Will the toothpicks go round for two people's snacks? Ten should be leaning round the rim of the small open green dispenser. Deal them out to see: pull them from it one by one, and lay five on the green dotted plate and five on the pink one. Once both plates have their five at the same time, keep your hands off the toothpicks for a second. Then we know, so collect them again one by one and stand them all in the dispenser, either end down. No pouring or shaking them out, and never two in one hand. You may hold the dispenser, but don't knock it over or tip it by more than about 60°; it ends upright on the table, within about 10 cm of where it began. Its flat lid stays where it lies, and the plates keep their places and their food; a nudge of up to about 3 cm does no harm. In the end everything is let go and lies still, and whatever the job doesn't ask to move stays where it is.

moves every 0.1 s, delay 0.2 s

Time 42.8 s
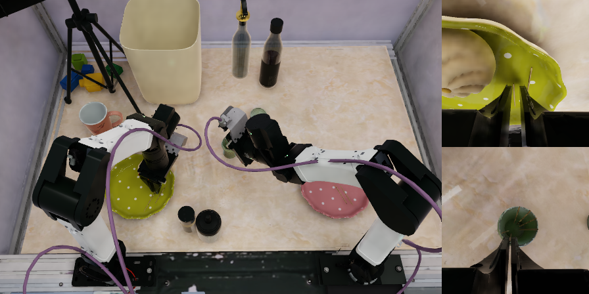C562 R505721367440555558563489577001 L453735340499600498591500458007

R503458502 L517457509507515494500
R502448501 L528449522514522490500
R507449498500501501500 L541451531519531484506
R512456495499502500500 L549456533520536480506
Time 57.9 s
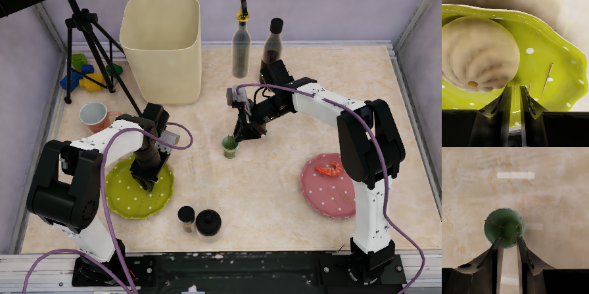C562 R507721374417554485491514599013 L448735341500600500591500458007

R499498501 L498499496
R499498501 L498499497
R499498501 L499500498
R499498501
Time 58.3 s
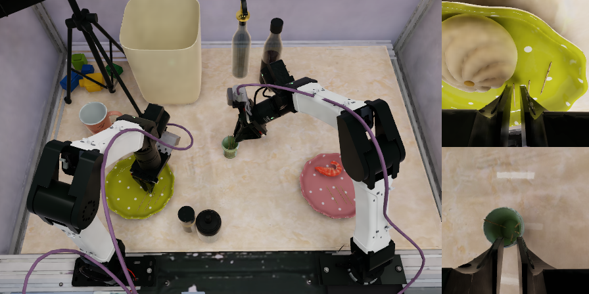C562 R507721374417554485491514599013 L448735340499600499591500458007

hold
hold
hold
hold
hold
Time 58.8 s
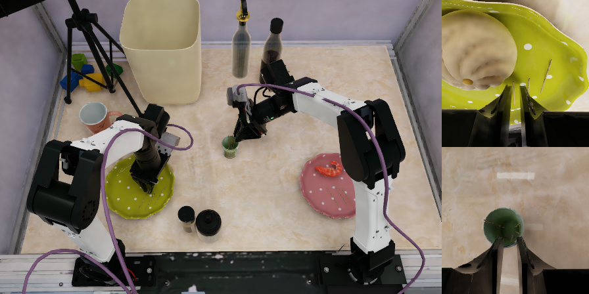C562 R507721374417554485491514599013 L448735340499600499591500458007

hold
hold
R500500500500500499487
R500500499500500499487
R500500500500500499493
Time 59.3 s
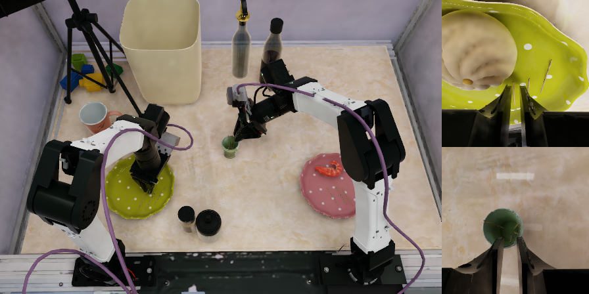C562 R507721374417554485491513599008 L448735340499600499591500458007

R501501498
R501501498
R501502498
R501502498
R501502499
R501501499 L502487499500503500500
R501501499 L504474497500506499500
R501494500501500500500 L513464505504513496500
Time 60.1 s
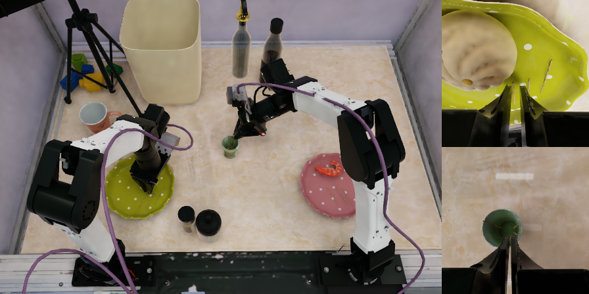C562 R507721374417554485491513599001 L448735340499600498591500458007

R500487502503500501500 L523456516510519492500
R499476496502501500500 L535455526515526487506
R496465491500501499500 L543457528517531483506
R497453492 L550461528516536479505
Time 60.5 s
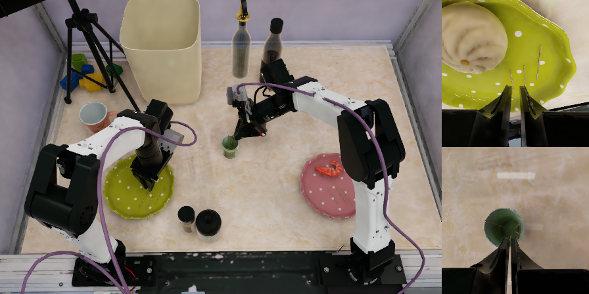C562 R507721374417554484491514599001 L452726342501600503585500447008

R496441496 L555462528517540476500
R499441498504504500500 L560462530517543472500
R504447498505507498500 L564461531517545468500
R515462492504513495500 L566461532515546465500
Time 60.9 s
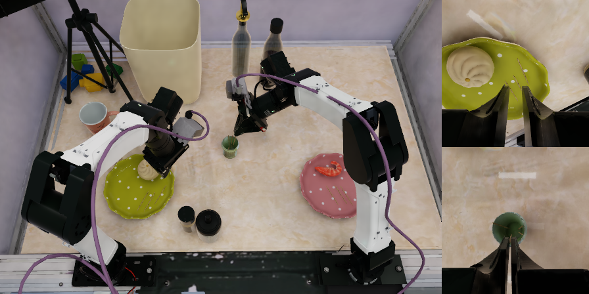C562 R507710374417554485491513599001 L463719348519598509563495423013

R522471490504517492500 L567464532513547464500
R533482483502523489500 L565473529508546464500
R540488483503528487500 L561479525505544464500
R548494480502532485500 L554482521500541466500
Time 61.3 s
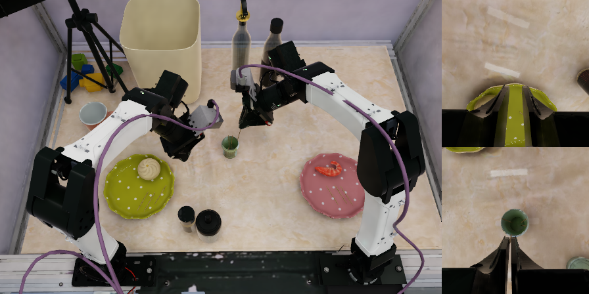C562 R512702370420560496503512599001 L479712357548587504526490404013

R554498480502535484500 L549482517497538467500
R559502478501538483500 L544482515494535469500
R562507476500540483500 L539482511492531472500
R563511475498540483500 L533482508492526476500
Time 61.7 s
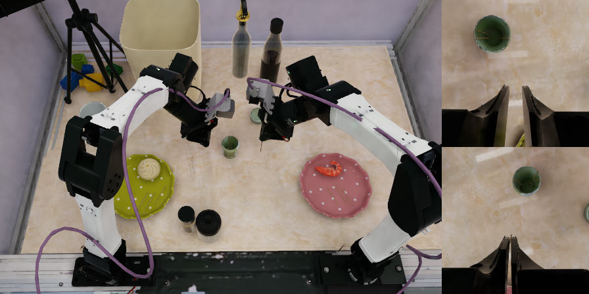C562 R527701360432572515531510595001 L493712367566573481488485402013

R564513474496540483500 L528482507492521479500
R564515474494539484500 L523483506495515482500
R564518473493538485500 L520485507497510485500
R559522475493535487500 L514494503498505488500
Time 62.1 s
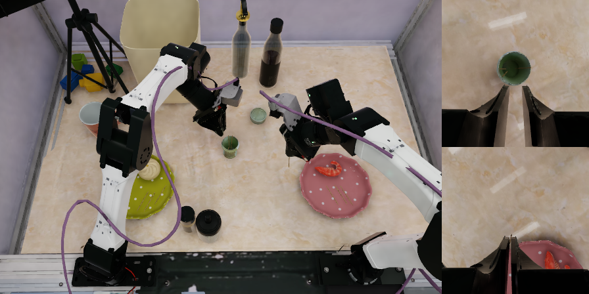C562 R544704350452582532561505579001 L502713375569562463464485408013

R554524477493533489500 L511501503500502490500
R546527481494528491500 L507504499499501492500
R540528484495525493500 L506506497498500493500
R530525488496519495500 L506499498499500493500
